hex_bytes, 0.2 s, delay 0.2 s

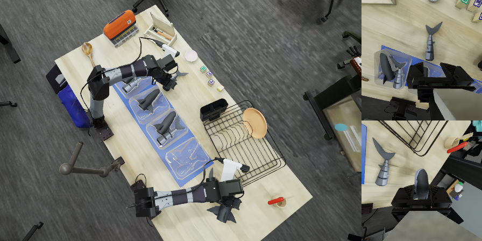R 212 1096 -60, 38 88 -29, 82 -47 -34, 54. L -87 1154 575, 15 97 21, 82 0 -57, 70. Camera 1258, 0 96 29, 100 0 0

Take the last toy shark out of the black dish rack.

81F7828D17F4809809DBB8008008008008008003AA
